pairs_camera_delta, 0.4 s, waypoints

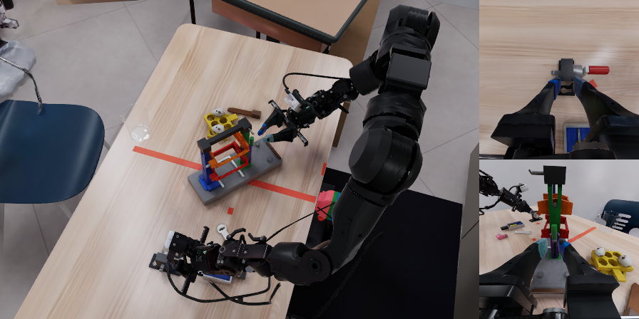R 64 -64 1274, -85 46 -28, -53 -72 44, 18. L -157 238 1146, -74 16 65, 28 -80 52, 20. Camera 1151, 0 -54 -84

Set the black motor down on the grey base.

R: position x=+0 y=+0 z=+0 rotation rx=+0.0 ry=+0.0 rz=+0.5 | L: position x=+14 y=-22 z=-10 rotation rx=+0.4 ry=+0.3 rz=+0.6 grip=-20
